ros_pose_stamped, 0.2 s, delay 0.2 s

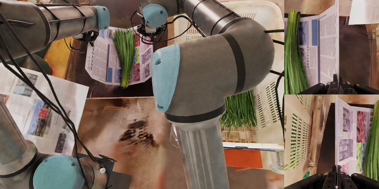R 660 174 197, 0 0 -100, -24 97 0, 3. L 585 464 202, 0 -1 -100, -25 97 -1, 3. Camera 51 -7 962, 37 19 -91, 23 -97 -11
right_pose: {position: {x: 0.6597, y: 0.1736, z: 0.1972}, orientation: {x: 0.122, y: -0.993, z: 0.002, w: 0.000}}
right_gripper: {position: 0.0026}
left_pose: {position: {x: 0.5853, y: 0.4640, z: 0.2020}, orientation: {x: 0.126, y: -0.992, z: 0.003, w: 0.002}}
left_gripper: {position: 0.0025}

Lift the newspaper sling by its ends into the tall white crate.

right_pose: {position: {x: 0.6611, y: 0.1716, z: 0.2334}, orientation: {x: 0.122, y: -0.993, z: 0.002, w: -0.003}}
right_gripper: {position: 0.0000}
left_pose: {position: {x: 0.5874, y: 0.4606, z: 0.2376}, orientation: {x: 0.126, y: -0.992, z: 0.003, w: -0.001}}
left_gripper: {position: 0.0000}
